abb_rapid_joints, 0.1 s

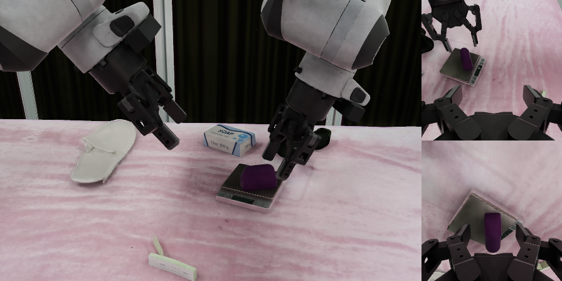R joints 6 37 3 -102 30 129 13, 609 -82 64, -15 39 -91, -94 -34 1, 64. L joints -15 10 9 -132 -59 131 80, 513 79 167, 3 -64 -77, -100 -5 0, 85. Camera -133 -56 485, 88 11 -46, 13 -99 0
T_ROB_R: MoveAbsJ [5.7,36.7,3.2,-102.3,29.6,129.3,12.6], vmax, fine, tool0;
T_ROB_R: g_MoveTo 64.0;
T_ROB_L: MoveAbsJ [-14.8,10.1,8.5,-131.8,-59.5,130.9,80.3], vmax, fine, tool0;
T_ROB_L: g_MoveTo 84.9;

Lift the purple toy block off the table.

T_ROB_R: MoveAbsJ [6.0,37.9,3.7,-102.6,30.3,131.2,12.2], vmax, fine, tool0;
T_ROB_R: g_MoveTo 60.0;
